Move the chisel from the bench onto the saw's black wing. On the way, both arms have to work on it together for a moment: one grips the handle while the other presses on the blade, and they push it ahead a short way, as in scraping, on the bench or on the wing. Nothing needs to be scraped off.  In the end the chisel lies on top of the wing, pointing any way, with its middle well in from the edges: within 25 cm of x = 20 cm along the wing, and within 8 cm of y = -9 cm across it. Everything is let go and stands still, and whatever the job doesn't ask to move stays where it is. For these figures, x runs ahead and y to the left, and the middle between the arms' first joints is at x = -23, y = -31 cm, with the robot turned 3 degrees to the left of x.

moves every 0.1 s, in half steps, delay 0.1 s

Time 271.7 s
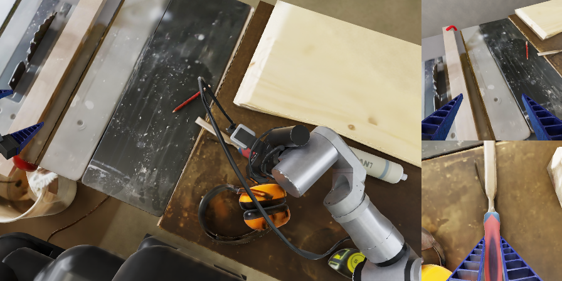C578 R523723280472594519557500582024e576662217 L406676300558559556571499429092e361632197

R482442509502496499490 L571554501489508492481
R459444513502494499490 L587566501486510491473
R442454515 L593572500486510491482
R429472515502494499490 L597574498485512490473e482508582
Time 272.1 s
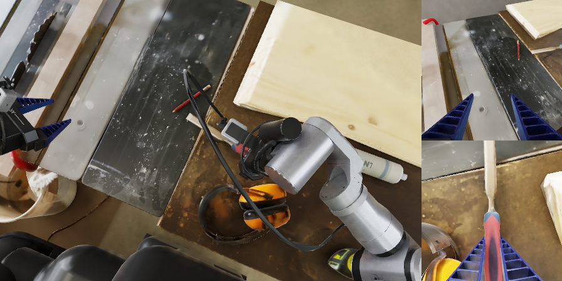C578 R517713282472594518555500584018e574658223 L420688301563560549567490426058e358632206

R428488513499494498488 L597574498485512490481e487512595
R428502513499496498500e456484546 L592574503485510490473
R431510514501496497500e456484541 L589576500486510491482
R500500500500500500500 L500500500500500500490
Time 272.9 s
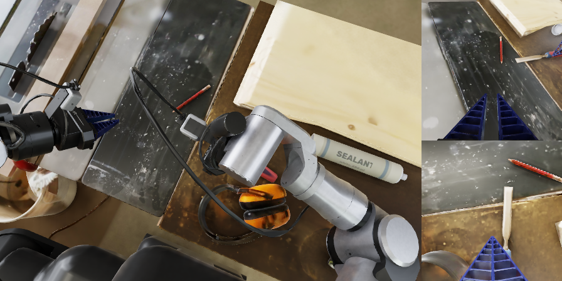C578 R499712284472594516550500587000e564656233 L442705302572559537559476423018e356633230

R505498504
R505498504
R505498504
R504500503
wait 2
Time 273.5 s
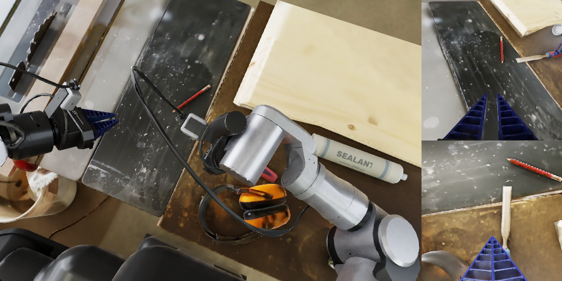C578 R499712284472595517550500586000e564655233 L442705302572559537559476423018e356633230

hold
R514496497500502500514
R528494494499504498512
R548490488498504496531
R560488484498504496523
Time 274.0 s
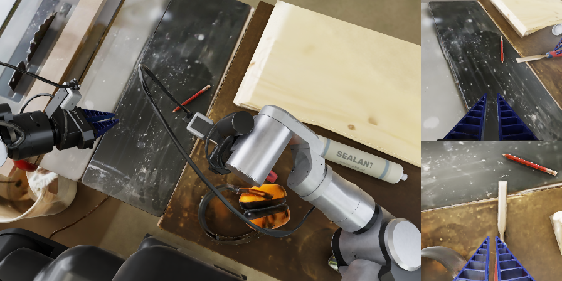C578 R504711284473595517552499585017e567654232 L442705302572559537559476423018e356633230

R564488484498506496535
R563488482495506496524e542470473
R549492485498504496523e534468479
R535494493501502497512
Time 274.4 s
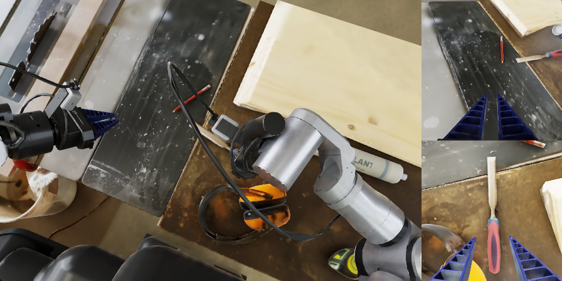C578 R517709281476596516557500582058e574651227 L442705302572559537559476423018e356633230

R511498492499498498506
R503500496
hold
R496500497
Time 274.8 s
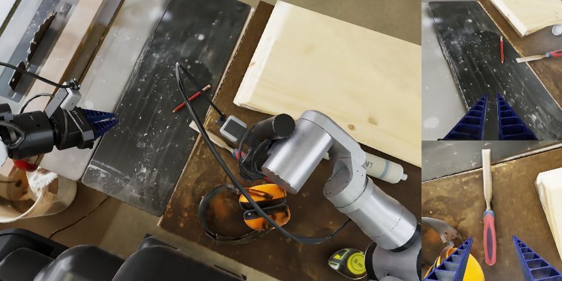C578 R520708280477596517557499582067e576649225 L442705302572559537559476423018e356633230

R496500497
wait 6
R503518496500500500494
R506536494500500500494
R509548491498500501484
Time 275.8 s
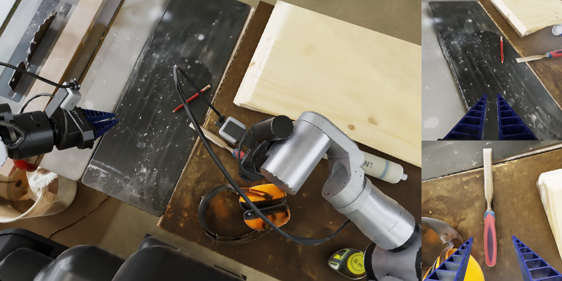C578 R520710280478596516556499583063e576650225 L442705302572559537559476423018e356633230

R509544491498500501487
R510538493500502500493
R509532495
R506526494
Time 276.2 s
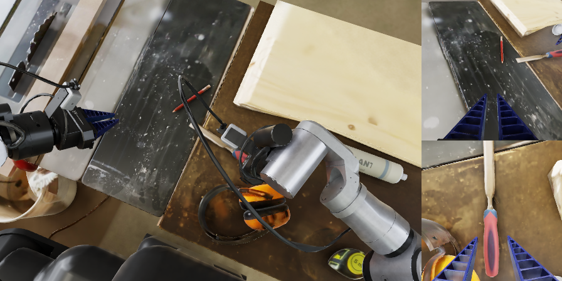C578 R521718278477596516556499583049e577653222 L442705302572559537559476423018e356633230

R505516497
R504512498500500500495
R504514500500500500495
R505516497
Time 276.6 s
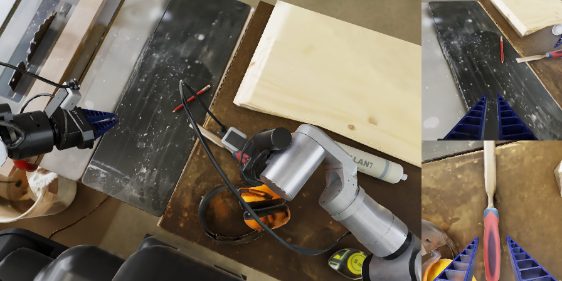C578 R521721278477596516555499583046e577655221 L442705302572559537559476423018e356633230

R506516499
R506516499
R506512499
R504506500500502500460
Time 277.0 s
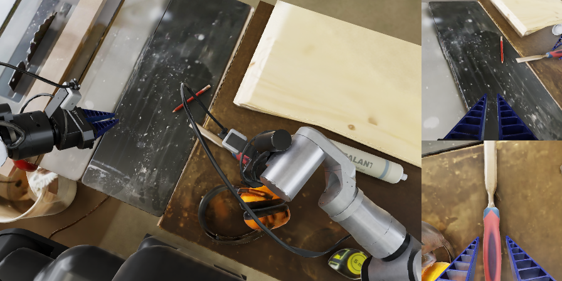C578 R522724277477596516555499583044e577656220 L442705302572559537559476423018e356633230

R505502502500502500460
R503502501500502500471
R504502500500502500476
R504502500500502500476
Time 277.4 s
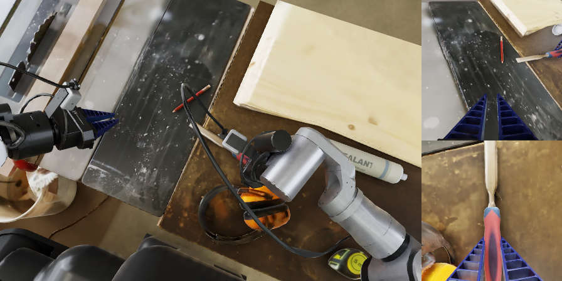C578 R522724277477596516555499583025e577656220 L442705302572559537559476423018e356633230

R503502501500502500477
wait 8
R496492505500500500490 L507504501
R490482510499498498490 L513506500497502499500
R475466520499496498490 L524512498496504497493
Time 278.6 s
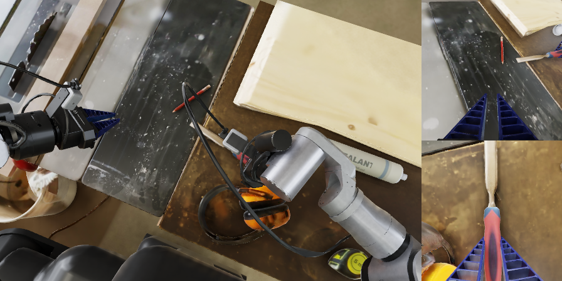C578 R522724277478596516556499583025e577656221 L443705302572559537559476423018e356632232

R462456527500494500490 L530516500496502497493
R447456528 L534522500495502498494
R436462525502494499490 L537526501494504497500
R425476517500492500490 L535530502495504496500
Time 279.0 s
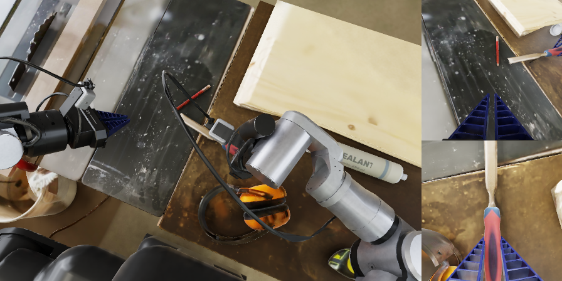C578 R513716282478596514553500585025e571653228 L450709302574559533557472423010e358633239

R424490511499494498490 L533530503495504496500
R430508510499494498490 L528532501495504498492
R438518511500494500490 L525532500495504498492
R456526510500496500490 L520528499
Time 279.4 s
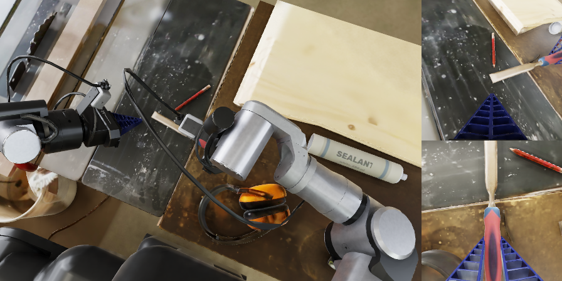C578 R499716284478597513549500587025e561653236 L456715302576558529554468422001e360638246

R467528511500496500490 L514524501496502497500
R481524508 L510516502e505532497
R487516505 L507510501
R493512504 L504508500
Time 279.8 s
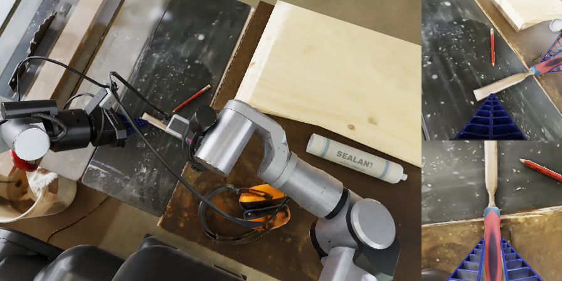C578 R493721286478597512547500588025e555655238 L458720302577558527553466422000e361644248

R494508501 L502510499
R497504499 L500506500
R496500500
R496498500
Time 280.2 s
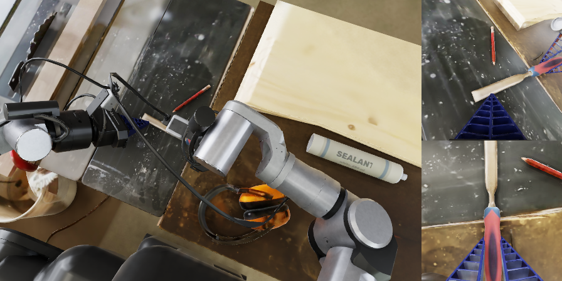C578 R493723286478597512547500588025e555656238 L458721302577558527553466422000e362645248

R496498502
R496498502
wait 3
L501502502
L501506502
L503508501
L503508501
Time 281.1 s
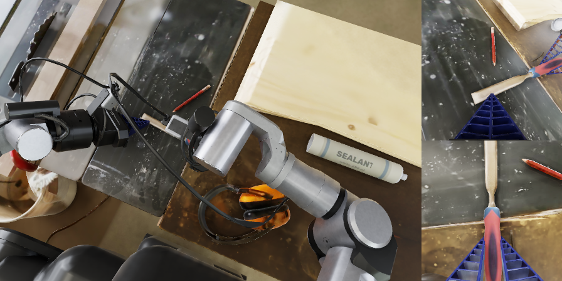C578 R492723286478597512547500588025e555656238 L459721303577558527553466422000e362646248

L501506502
L501508502
L501508502
L500506500
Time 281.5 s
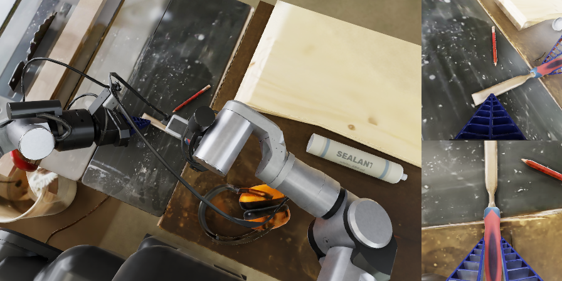C578 R492723286478597512547500588025e555656238 L459722304577558527553466422000e362647248

L499506498
L499506498
L499508498
L500500500
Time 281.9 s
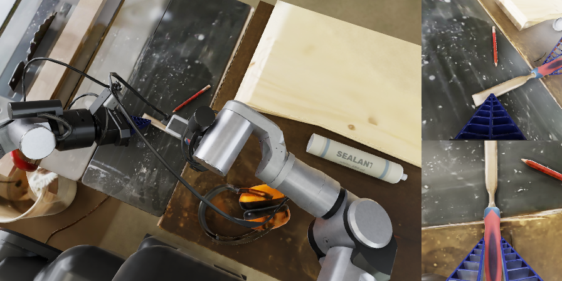C578 R492723286478597512547500588025e555656238 L460723304577558527553466422000e362648248

L500500500
hold
hold
hold
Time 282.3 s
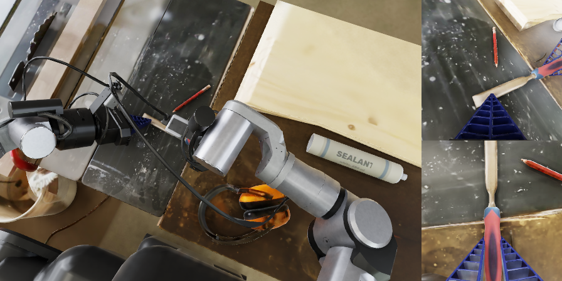C578 R492723286478597512547500588025e555656239 L460723304577558527553466422000e363648248

hold
R497500499 L499502498
L497502499
R496500502 L496504500
R495500503 L492504502
R491502505 L490504503
R491502505 L488504504
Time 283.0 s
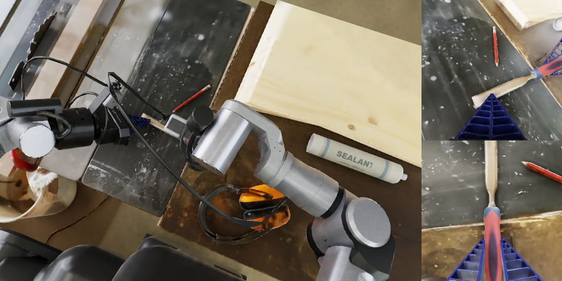C578 R491723286477597512547500588025e554656239 L459723304577558527552466422000e362648248

R489500506 L487504505
R490500507 L487504505
R490500507 L488504507
R490502507 L487506505
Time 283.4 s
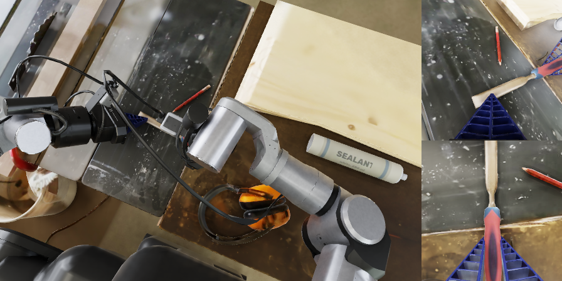C578 R490723287478597512547500588025e552656240 L457723305577558527552466422000e362649246

R488500507 L485506506
R488500507 L485506506
R488500507 L485506506
R488500507 L484506504
